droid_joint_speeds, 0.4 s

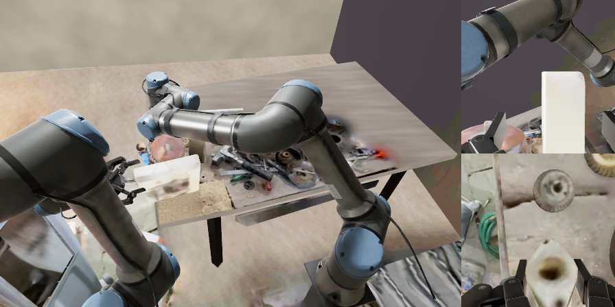R joints -46 -133 -64 -73 95 43, 624 132 105, -5 6 -100, 1 -100 -6, 45. L joints -50 -107 -117 -153 43 214, 368 208 260, -2 -98 19, -93 -5 -37, 87. Camera -256 90 953, 67 -17 -72, -25 -97 0

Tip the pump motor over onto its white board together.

[-0.02, -0.04, 0.08, -0.04, 0.00, -0.02, 0.94, -0.03, -0.04, 0.06, -0.03, -0.03, 0.01, 0.00]
